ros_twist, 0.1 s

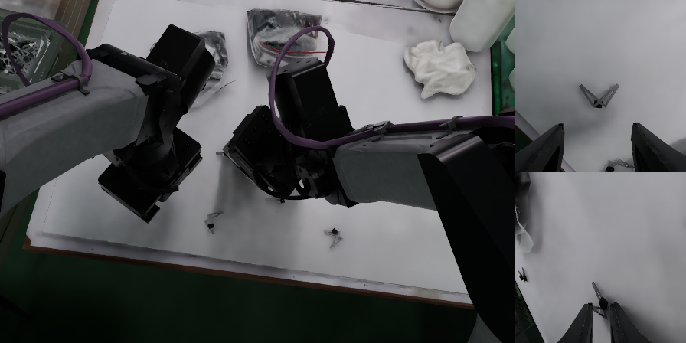R 346 -3 24, 37 54 -76, -43 -62 -66, 11. L 283 92 45, 3 2 -100, 80 -60 1, 46. Camera 7 3 720, 41 -5 -91, -2 -100 4

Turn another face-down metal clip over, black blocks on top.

right_twist: {linear: {x: -0.028, y: -0.036, z: 0.035}, angular: {x: -0.27, y: 0.13, z: 0.02}}
right_gripper: {position: 0.010}
left_twist: {linear: {x: 0.025, y: 0.031, z: -0.014}, angular: {x: 0.01, y: -0.02, z: 0.00}}
left_gripper: {position: 0.047}
